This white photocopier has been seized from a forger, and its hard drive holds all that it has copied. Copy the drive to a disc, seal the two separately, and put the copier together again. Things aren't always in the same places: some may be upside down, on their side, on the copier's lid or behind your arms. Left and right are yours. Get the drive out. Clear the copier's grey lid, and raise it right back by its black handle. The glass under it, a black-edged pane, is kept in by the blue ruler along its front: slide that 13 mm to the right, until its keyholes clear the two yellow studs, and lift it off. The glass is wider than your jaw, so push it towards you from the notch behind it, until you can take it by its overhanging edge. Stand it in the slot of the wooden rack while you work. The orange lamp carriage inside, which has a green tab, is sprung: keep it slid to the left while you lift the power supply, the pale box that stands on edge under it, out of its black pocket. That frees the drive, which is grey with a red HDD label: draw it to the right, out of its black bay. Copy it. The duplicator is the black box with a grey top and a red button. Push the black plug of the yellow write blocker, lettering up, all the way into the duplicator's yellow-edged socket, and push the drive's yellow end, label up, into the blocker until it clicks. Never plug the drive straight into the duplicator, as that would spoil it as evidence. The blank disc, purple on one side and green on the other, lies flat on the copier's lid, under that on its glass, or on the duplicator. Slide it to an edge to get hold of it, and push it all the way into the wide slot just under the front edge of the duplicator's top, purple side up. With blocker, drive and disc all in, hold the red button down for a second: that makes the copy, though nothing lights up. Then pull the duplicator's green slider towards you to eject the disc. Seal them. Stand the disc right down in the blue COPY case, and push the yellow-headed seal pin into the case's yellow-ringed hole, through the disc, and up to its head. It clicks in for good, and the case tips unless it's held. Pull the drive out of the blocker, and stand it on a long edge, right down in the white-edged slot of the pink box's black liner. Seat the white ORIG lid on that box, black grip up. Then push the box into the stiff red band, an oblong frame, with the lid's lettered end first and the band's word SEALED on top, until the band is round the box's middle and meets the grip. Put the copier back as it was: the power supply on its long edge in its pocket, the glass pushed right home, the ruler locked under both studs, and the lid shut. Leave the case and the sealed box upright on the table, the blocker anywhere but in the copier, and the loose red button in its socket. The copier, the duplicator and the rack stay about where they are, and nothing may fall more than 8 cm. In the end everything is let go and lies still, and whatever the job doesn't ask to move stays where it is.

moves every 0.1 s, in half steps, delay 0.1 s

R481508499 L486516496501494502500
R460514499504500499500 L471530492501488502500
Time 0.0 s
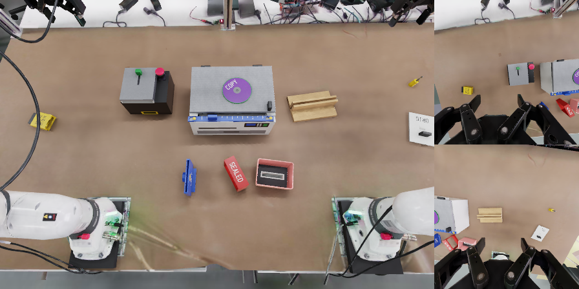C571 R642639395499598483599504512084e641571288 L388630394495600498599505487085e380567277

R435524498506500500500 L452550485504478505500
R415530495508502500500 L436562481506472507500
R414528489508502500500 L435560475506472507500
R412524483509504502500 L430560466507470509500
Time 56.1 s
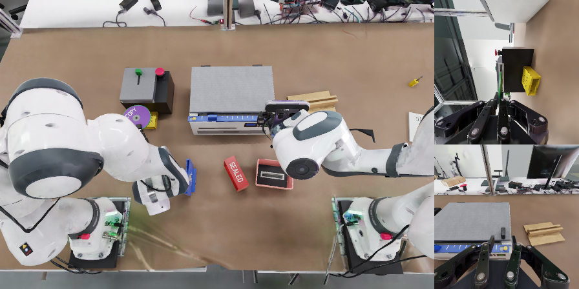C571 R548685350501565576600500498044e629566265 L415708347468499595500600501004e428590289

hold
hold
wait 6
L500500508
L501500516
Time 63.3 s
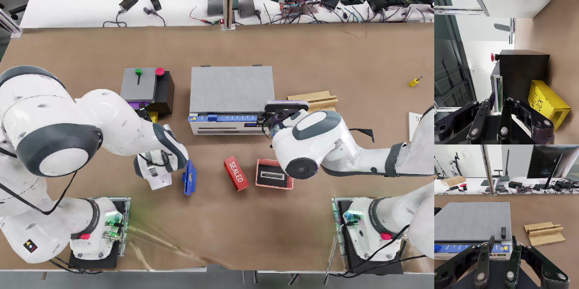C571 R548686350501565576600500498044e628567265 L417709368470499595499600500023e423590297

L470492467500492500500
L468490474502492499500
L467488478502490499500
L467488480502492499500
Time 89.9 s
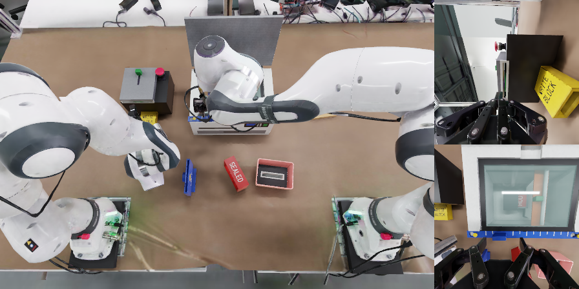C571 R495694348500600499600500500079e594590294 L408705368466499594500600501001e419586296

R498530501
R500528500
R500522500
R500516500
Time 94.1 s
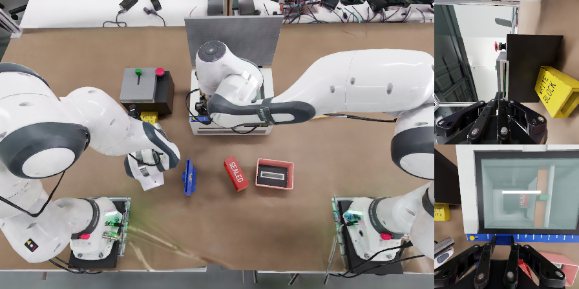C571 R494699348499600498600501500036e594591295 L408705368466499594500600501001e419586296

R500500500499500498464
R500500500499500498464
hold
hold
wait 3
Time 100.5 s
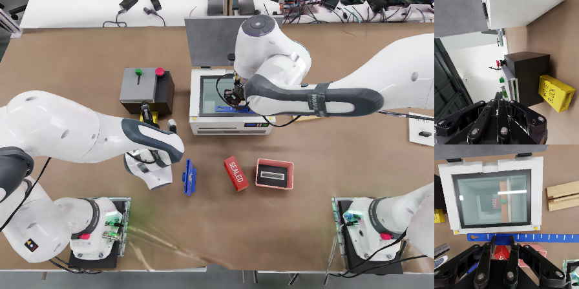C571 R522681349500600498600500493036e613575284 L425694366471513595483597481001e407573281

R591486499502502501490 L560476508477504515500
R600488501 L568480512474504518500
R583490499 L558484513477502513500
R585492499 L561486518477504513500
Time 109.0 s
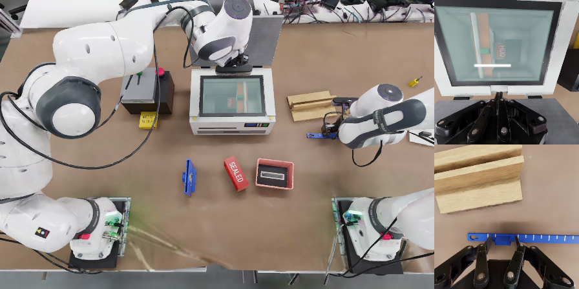C571 R621734343498600501600502497059e633571286 L511693403500597524400499501001e417604316

hold
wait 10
L503512503
L505524509500502500500
L505524509
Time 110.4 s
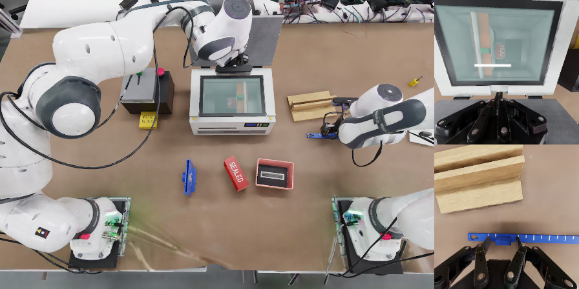C571 R621734343498600501600502498062e633571286 L511693403500597524400500501001e417604316

L505530511
L506532513
L508528512
L508528512
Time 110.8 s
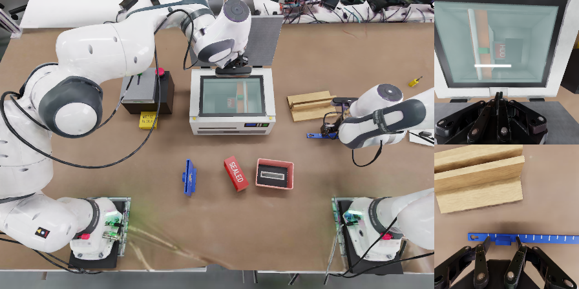C571 R621734343498600501600502498062e633571286 L511697403500597523400500501001e417605317

L508526512
L508522512
L508524512
L507524510
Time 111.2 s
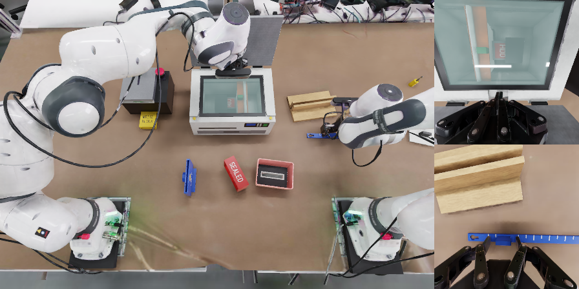C571 R621734343498600501600502498062e633571286 L511699403500597523400500501001e417606318

L507522510
L505518511
L505514511505502503500
L505510511505502503500
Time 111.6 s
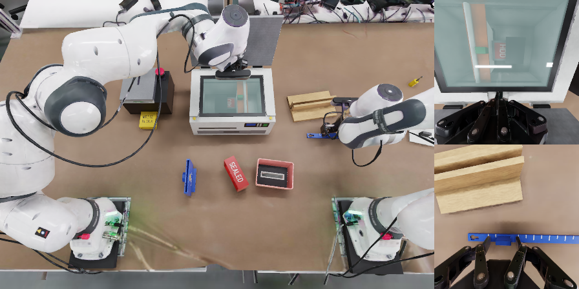C571 R621734343498600501600502497062e633571286 L511701403501597522400501501001e418607318

L505510511505502503500
L505510511505502503500
L505510511505502503500
L505510511505502503500
L505510511
L505510509
L505508495
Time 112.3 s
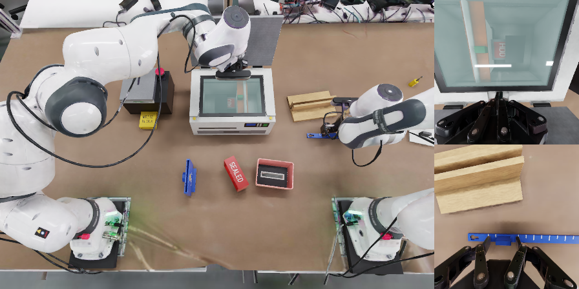C571 R621734343498600501600502497062e633571286 L512701404500597524400500502001e418607318

L503510480
L503510468
L500510456
L497510445
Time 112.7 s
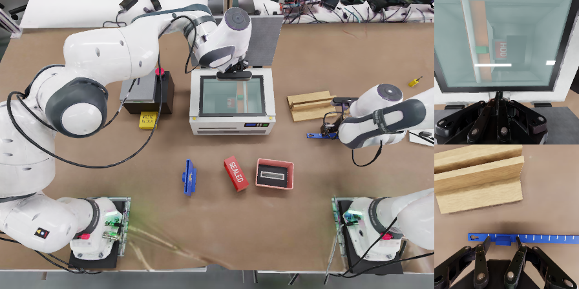C571 R621734343498600501600502497062e633571286 L512701403500597525400500502001e418607317

L494510435
L490510428
L487510425
L485510434
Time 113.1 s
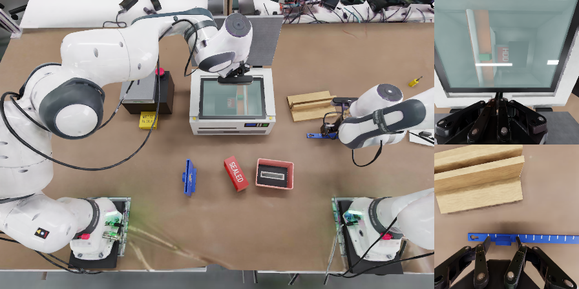C571 R621734343498600501600502497062e633571286 L514701399501596526400501502001e418604316

L485506440
L485500448
L485492456
L487486462
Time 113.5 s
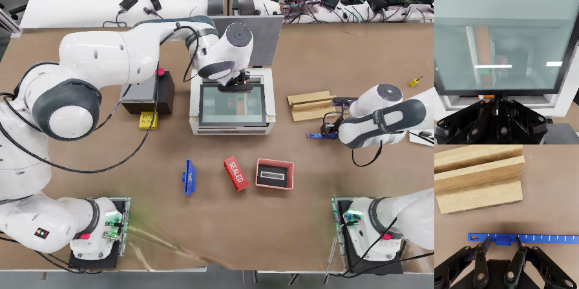C571 R621734343498600501600502497062e633571286 L513704392501597525400500502001e417602315

L488482464
L488482464
L488482464
L488484464
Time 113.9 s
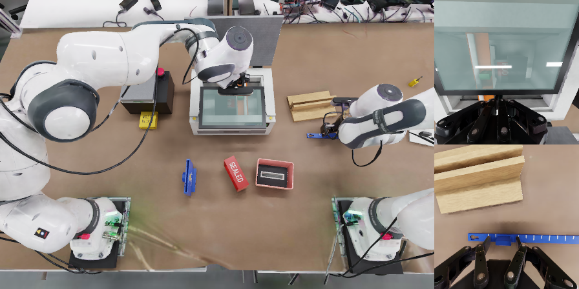C571 R621734343498600501600502497062e633571286 L513704390500597525400500502001e417600314

L487484470
L487484477
L488484480
L489484482
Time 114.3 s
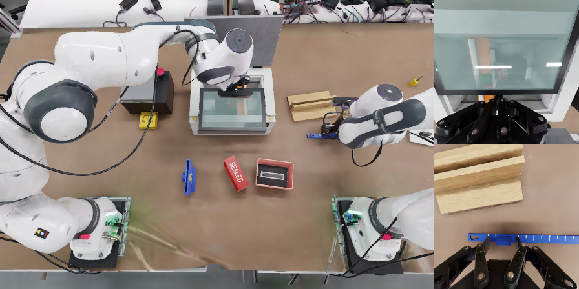C571 R621734343498600501600502497062e633571286 L513704388500597525400500502001e416599313

L489484482
L489486484
L490488488
L492492494
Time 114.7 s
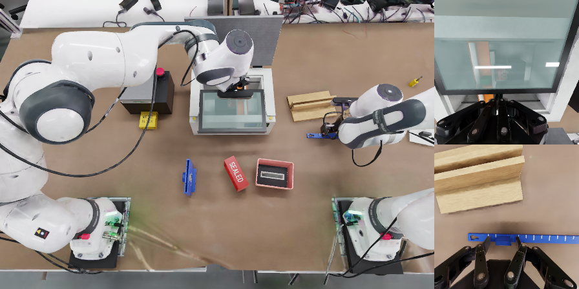C571 R621734343498600501600502497062e633571286 L513703386500597525400500502001e416598312

L494498500
L498502501
L501504502
L504502501
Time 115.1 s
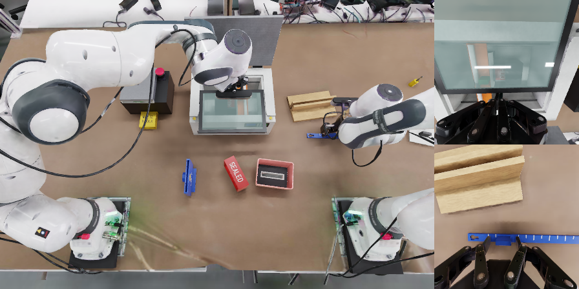C571 R621734343498600501600502497062e633571286 L511702385500597525400499502001e415596311

L504502501
L504502501
L504502501
L504502501
L504502501
L505502503
L505502503
L505502503
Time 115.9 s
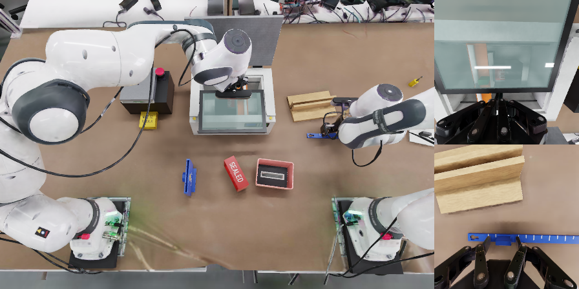C571 R621734343498600501600502497062e633571286 L511702385500597525400500501001e415596311

L505502503
L505502503
L505502503
L505502503
L505500503
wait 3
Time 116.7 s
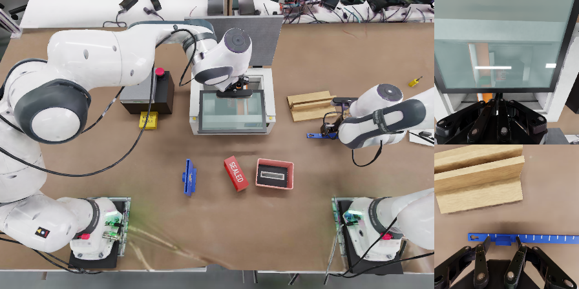C571 R621734343498600501600502497062e633571286 L512702386500597524400500501001e415597312

hold
hold
hold
hold
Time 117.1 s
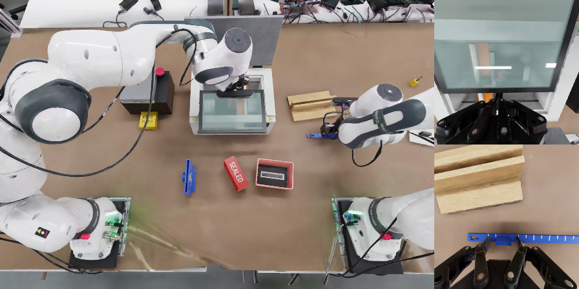C571 R621734343498600501600502497062e633571286 L512702386500597524400500501001e415597312

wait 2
R499480498 L497478503
R499458498 L497456505
R497432497499500498513 L493438504498492494540
R492406494501498498513 L489426499497482488540
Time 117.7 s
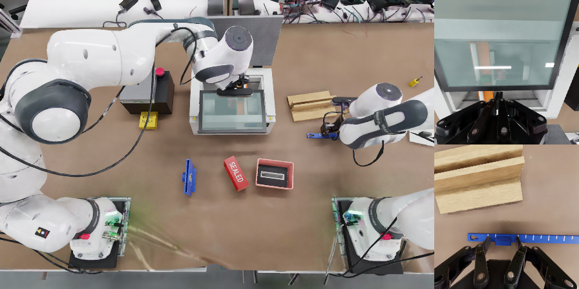C571 R621733343499600500600501498062e634570285 L512700386500597524400500501001e415596312

R469394486510494491513 L477430492495472483539
R448392479514488484500 L468440488494462479526
R453416474515490485500 L467462487495468483513
R445434468514486484500 L465474481495468483500
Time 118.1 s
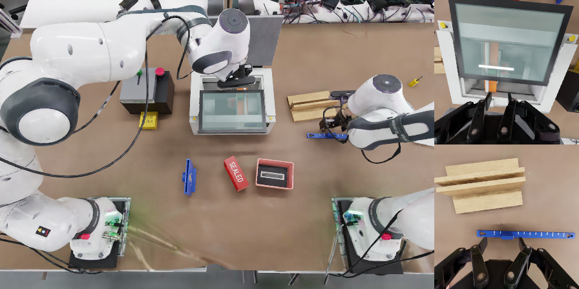C571 R617722344506600503600494501075e638567274 L512691388505597522401508490040e412593310

R443448466513484482500 L469480478495468483500
R437454468514482477500 L469480478493466481500
R425456471514480477500 L467478478493464481500
R419456477515478479500 L467474478493464481500
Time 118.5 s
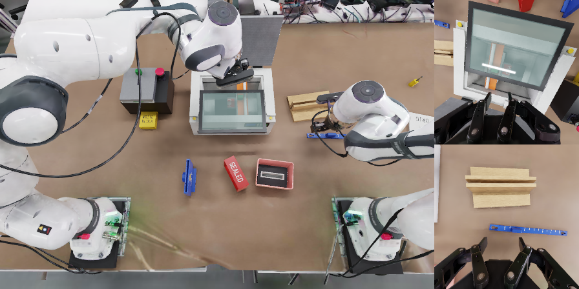C571 R606716340516598510598483509075e637566266 L510688387510598519404515476041e409590308

R414456483515478479500 L465474479493464483500
R438464488512484484500 L469480480496472487500
R436468487512482484500 L469480480496472487500
R430472489512478484500 L469478480494470485500
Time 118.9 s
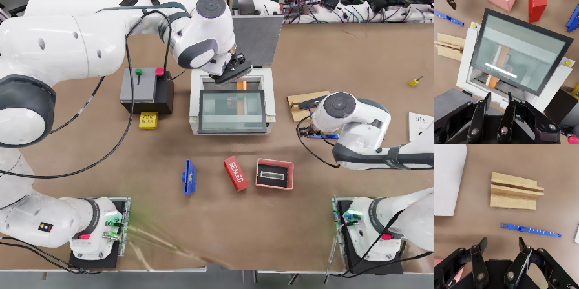C571 R594712337524595518595473517075e634566264 L508684386515598516409520463041e406587307

R417476484513474482500 L467476480493466483500
R434484486509482487500 L468482484495472489500
R427490483509480487500 L466480483495470489500
R423492486508476485500 L467478480492468486500
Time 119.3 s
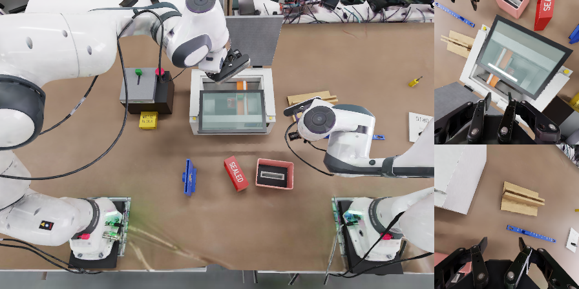C571 R584708336528592528590465525075e631566263 L507682385520597514416524452041e403584305

R417492486510474485500 L469476480491466484500
R406492483510472485500 L463474481491462484500
R401492480512468482500 L460474482489460484500
R412494483510472485500 L462476482490464486500
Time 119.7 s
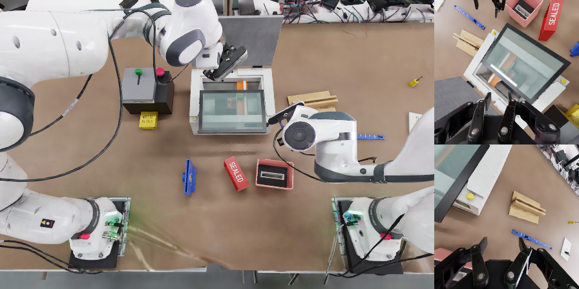C571 R573706334530587538583456534075e627567266 L506678384526596511425527440041e400582303

R412494482512470484500 L462474482488462487500
R410492482514468484500 L460474482487458485500
R425494484512474484500 L464478483488462487500
R420492481514470484500 L460476482488460487500
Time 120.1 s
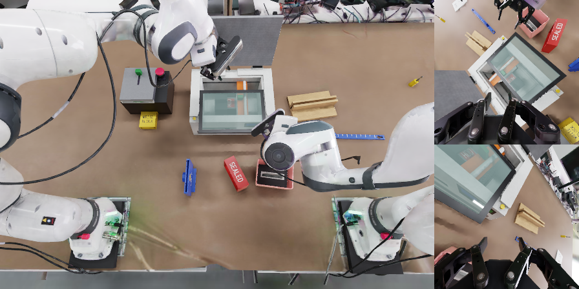C571 R560704333530582549573447543075e622568270 L503674382532595507437527427041e398579300

R414490483515468481500 L457474481484458486500
R433494484513474486500 L462480484489464491500
R429494483514472484500 L458478485487462489500
R425494484518468482500 L458476485482458488500
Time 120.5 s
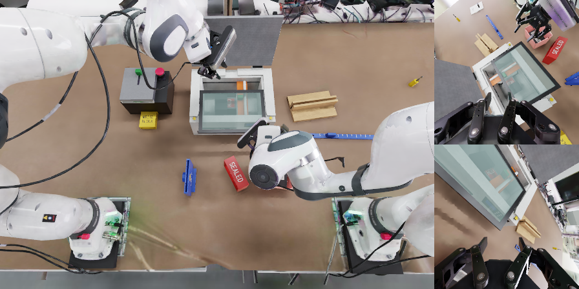C571 R549702331527575560562438548075e616571273 L501670381538592504451524416041e395576297

R417490484523464479500 L456472483478452488500
R411490480524462476500 L449470483476450488500
R413492479526464476500 L449470481474450489500
R415494480528466473500 L446470478472450489500
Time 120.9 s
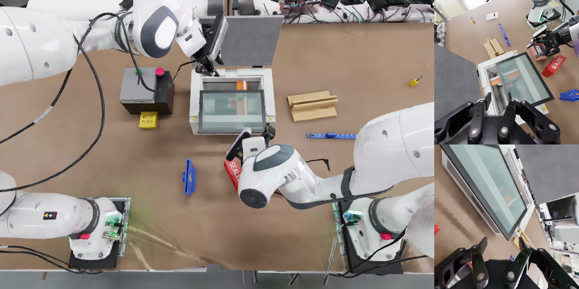C571 R537699331521564574547427550075e610574276 L499666380546589501469517406041e393574294

R423496485530466473500 L446472478471450492500
R425496486532468472500 L446474478471452492500
R432498488531470470500 L453486482479464498500
R440498492531474470500 L461496486488474501500
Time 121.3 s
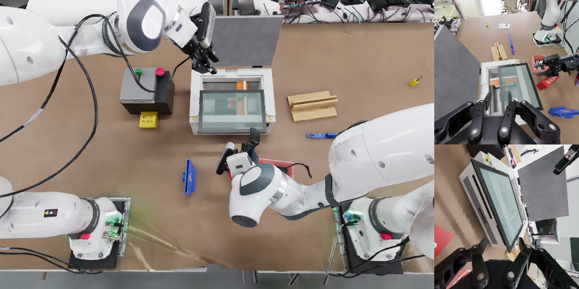C571 R525697330513548587530415542075e600579279 L496660378553585497489504401041e391572289

R457500494521480473500 L468506488493482504500
R464500498521484473500 L472508489495486505500
R471498500521486473500 L473510491497488505500
R473496499522486475500 L471508494497488505500
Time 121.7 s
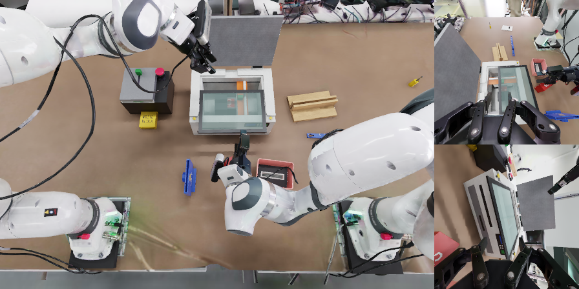C571 R518696330507534594519407532075e593585280 L495659377554584497493500400041e391571287

R480498495517490479500 L474506495499490504500
R482500495517492479500 L480504495501494504500
R482496497516492477500 L489500499
R480496497518492476500
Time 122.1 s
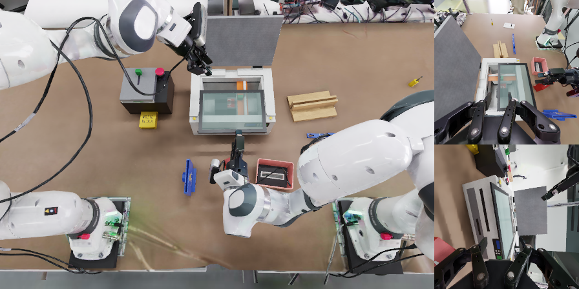C571 R514696330504524597512404524075e588589280 L491660376552585498497499400041e390570285

R482498497518492476500 L505498503
R486500496515494479500 L505500505
R492502494510496483500 L505502505
R498500494504498486500 L505502503
